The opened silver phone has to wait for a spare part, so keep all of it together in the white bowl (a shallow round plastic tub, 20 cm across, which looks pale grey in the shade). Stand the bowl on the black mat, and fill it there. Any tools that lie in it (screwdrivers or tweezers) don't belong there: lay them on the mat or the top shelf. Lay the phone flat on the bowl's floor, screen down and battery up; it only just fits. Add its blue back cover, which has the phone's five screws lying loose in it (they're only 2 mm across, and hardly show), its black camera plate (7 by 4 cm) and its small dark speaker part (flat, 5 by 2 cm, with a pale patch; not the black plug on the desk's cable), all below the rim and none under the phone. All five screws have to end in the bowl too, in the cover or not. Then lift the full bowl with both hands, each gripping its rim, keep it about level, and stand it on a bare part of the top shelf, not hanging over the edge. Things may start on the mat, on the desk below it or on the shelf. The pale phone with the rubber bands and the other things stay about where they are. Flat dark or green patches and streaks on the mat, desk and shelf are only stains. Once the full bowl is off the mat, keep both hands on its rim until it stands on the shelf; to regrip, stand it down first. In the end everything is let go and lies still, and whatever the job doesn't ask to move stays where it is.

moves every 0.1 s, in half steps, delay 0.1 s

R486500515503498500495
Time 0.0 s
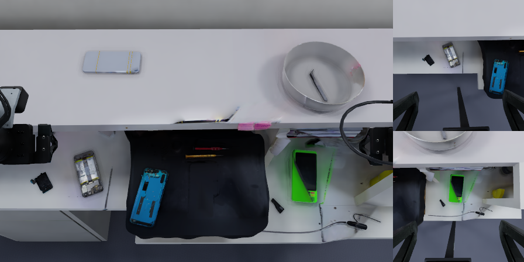C560 R597637322499589546600500503098 L420638319501589545600497503098

R470500530505496496495
R447500552509494495489
R433502567511494493491
R421504583512494491484
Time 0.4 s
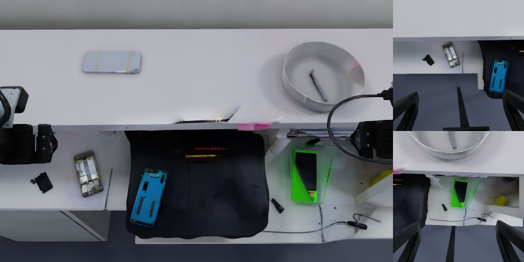C560 R590637328497587549600498508088 L420638319501589545600497503098

R414502595516494489488
R409496604521492486481
R411486608529490485486
R422484607535486481481
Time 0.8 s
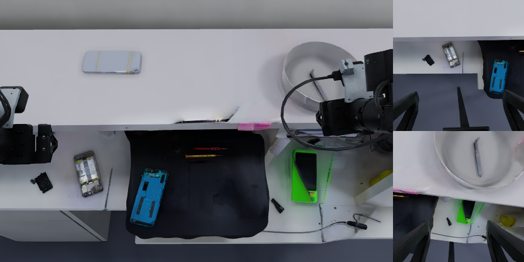C560 R574640344496583555598493518064 L420638319501589545600497503098

R430486603537482478488
R451498589530484480490
R470514575520488480495
R487528556509492485500
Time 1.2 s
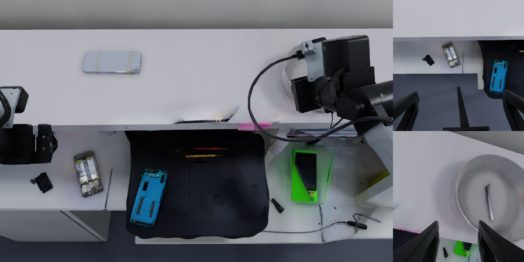C560 R562639362496571570595482524046 L420638319501589545600497503098

R493536542503494487500
R495530529500496490500
R497520523501498493500
R501510516
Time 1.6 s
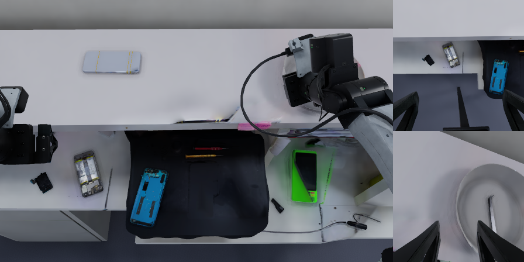C560 R560644369497570571594478526045 L420638319501589545600497503098

R501504511
R502500507
R502498507
R502498507
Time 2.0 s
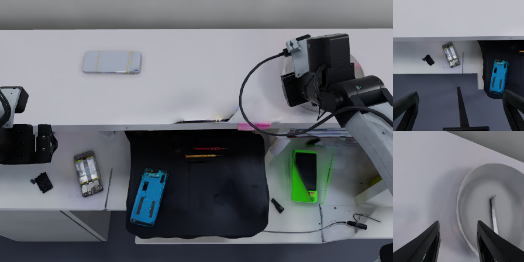C560 R560645370497570571594477527045 L420638319501589545600497503098

R502500504
hold
hold
hold
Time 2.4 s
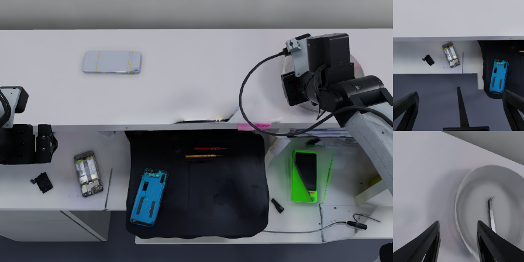C560 R560645370498570572593476526045 L420638319501589545600497503098

hold
R499514517
R499528534
R500546543
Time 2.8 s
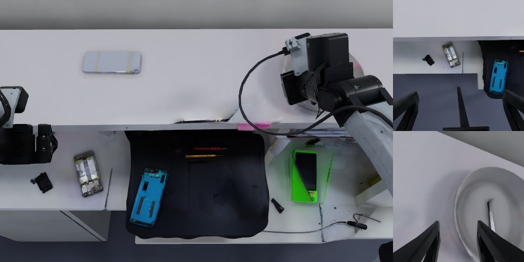C560 R560646372498569572593475526045 L420638319501589545600497503098

R501552544
R505546539
R506544535
R502540527
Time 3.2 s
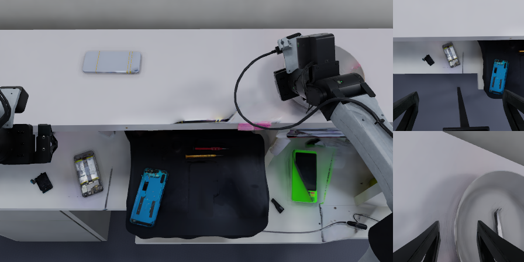C560 R559653380499569573593474526045 L420638319501589545600497503098

R501534521
R501520511
R502508504
R500502500499498504460
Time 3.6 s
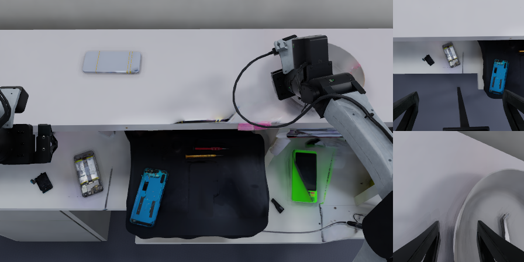C560 R560658383500569572593474526045 L420638319501589545600497503098

R500502500499498504460
R501502498499498504479
R501502498498498503493
R501502498499498502493
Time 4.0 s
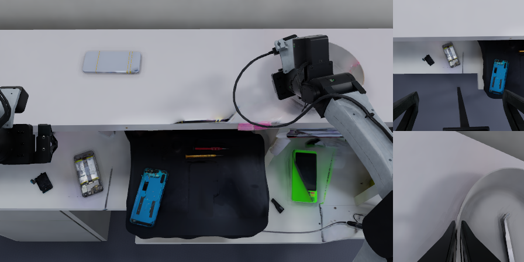C560 R559658383498569572593475526008 L420638319501589545600497503098

R501502498499498502493
R502502497
R502502497
hold
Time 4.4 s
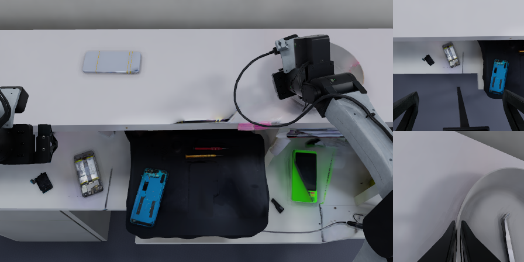C560 R559658383498569572593476527008 L420638319501589545600497503098

R502502497
R502502497
R502502497
hold
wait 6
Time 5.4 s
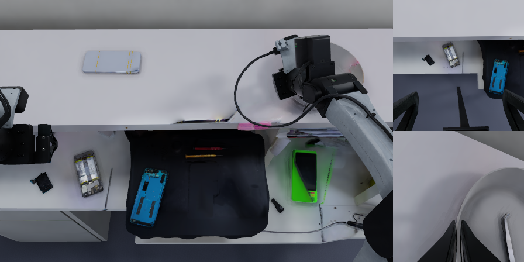C560 R559658383497569572593476527008 L420638319501589545600497503098

R501482498
R502462497
R490434474503502500493
R476414456509504502493
R456414420513504503493
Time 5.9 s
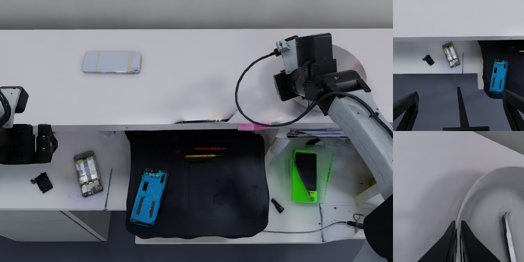C560 R560658380498573568593476529008 L420638319501589545600497503098

R432416389518504503493
R422422366519504505493
R427428362519508505493
R433436364518510506493
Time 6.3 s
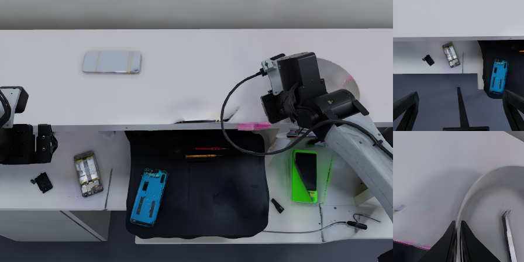C560 R548654360496574567591476533007 L420638319501589545600497503098

R435446369518514506493
R430460375518516506493
R426472380518516506493
R420496395518518509493
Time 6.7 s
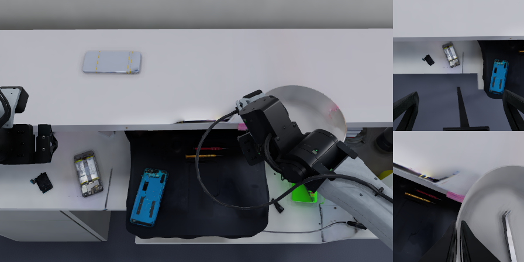C560 R534654335495575566589474536007 L420638319501589545600497503098

R416514407520520510493
R413542435520520510493
R408572459517520508493
R410600486515518507493
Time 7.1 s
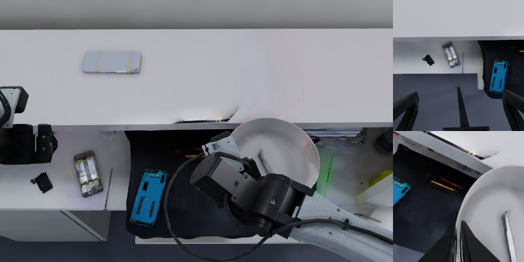C560 R518662318495574567590474535007 L420638319501589545600497503098

R412606500515516507493
R419604506515514507493
R424604507515510504493
R438592505515508504493
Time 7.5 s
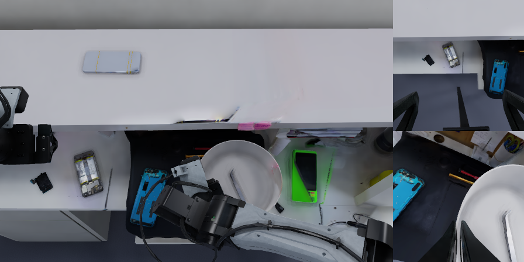C560 R504685316497573568592475531007 L420638319501589545600497503098

R449580506513506503493
R467556507513506503493
R474540508515506504493
R481522505515504504493
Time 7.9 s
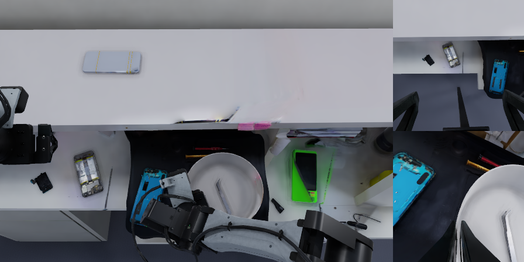C560 R498703316498573568592475530007 L420638319501589545600497503098

R484510505513504503493
R486502502512502501493
R487500500509502502493
R487500500509502502531
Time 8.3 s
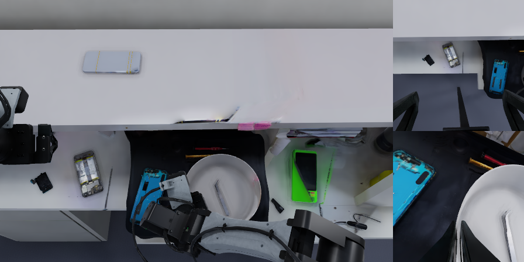C560 R497705317498571570593475528007 L420638319501589545600497503098

R487500500507502501531
R487498500507502501521
R484496501509502502500
R484492501508502503500
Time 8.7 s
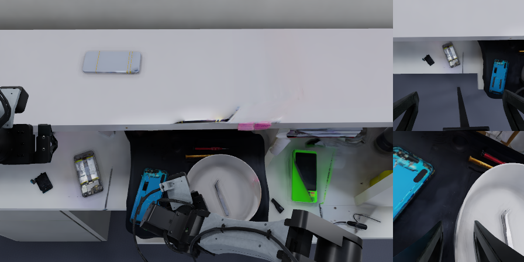C560 R498706316499571570592473528037 L420638319501589545600497503098

R483488502506502505500
R486486505504502505500
R486488505502500507500
R490492503
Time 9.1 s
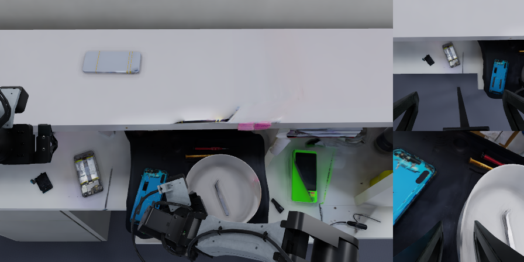C560 R496706316499569572593473527037 L420638319501589545600497503098

R497496500
hold
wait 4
R482456501501500506500
R466416504503500512500
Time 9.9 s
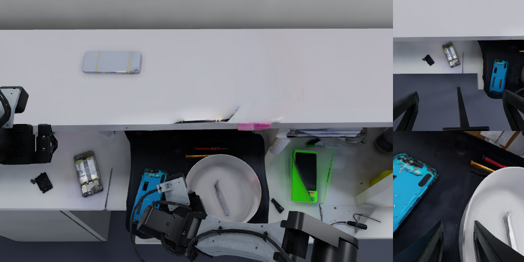C560 R496705317498569573593474527037 L420638319501589545600497503098

R460394502505500514500
R467386497505500514500
R515414487486504515500
R560444481471506518500
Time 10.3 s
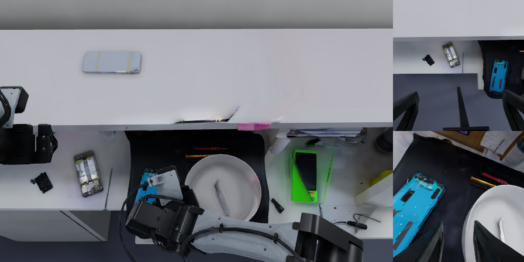C560 R491693316497569572593475528037 L420638319501589545600497503098

R604490474454508520500
R638534473445508518500
R635568470447506512500
R611578465451502510500
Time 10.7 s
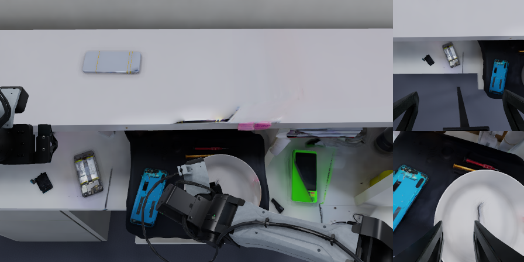C560 R508690314493580559596489526037 L420638319501589545600497503098

R577572469461498508500
R558566474469496504500
R533550483479496504500
R520538488486496502500
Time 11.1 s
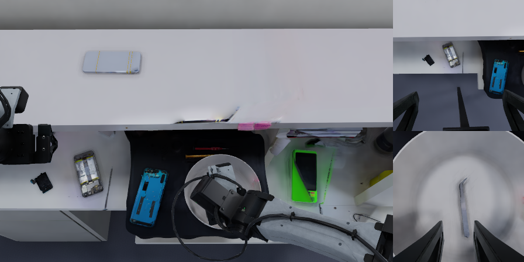C560 R520701312491589545597497524037 L420638319501589545600497503098

R512522491492496501500
R512518491493496499500
R517518491492498497500
R517516491492498497500
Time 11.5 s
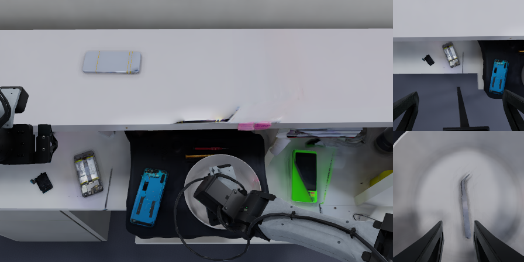C560 R520702312488590543597500526037 L420638319501589545600497503098

R517516491494498495500
R519516492494498495500
R515512494
R509508495
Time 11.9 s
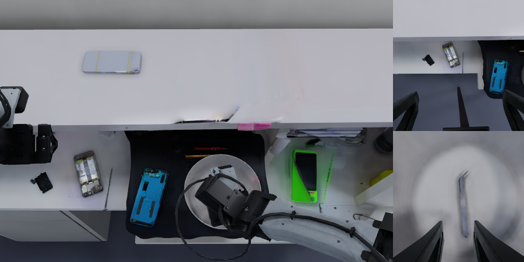C560 R521704311489591541597500526037 L420638319501589545600497503098

R504502495
R502502497
hold
hold
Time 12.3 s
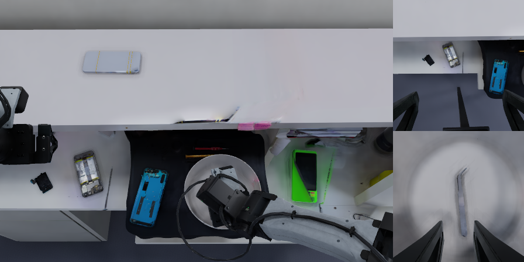C560 R522704311489591540596500527037 L420638319501589545600497503098

R508514509500490500500
R515530517500478500500
R507540521500480500500
R495542516500484497500
R486540512498490499500
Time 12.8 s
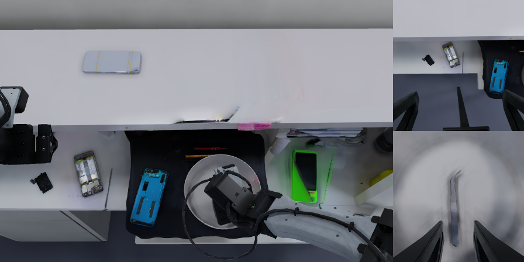C560 R524708314486591540595500532037 L420638319501589545600497503098

R491542508497494498500
R495528506
R496518502
R497514500
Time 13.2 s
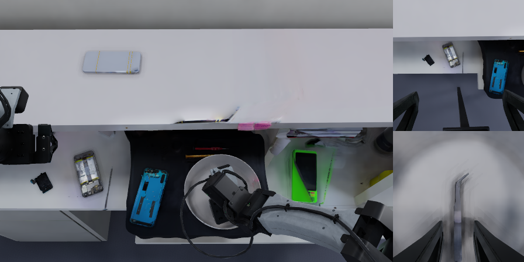C560 R522712315485591539593500535037 L420638319501589545600497503098

R499514502
R499514502
R499514502
R500514500
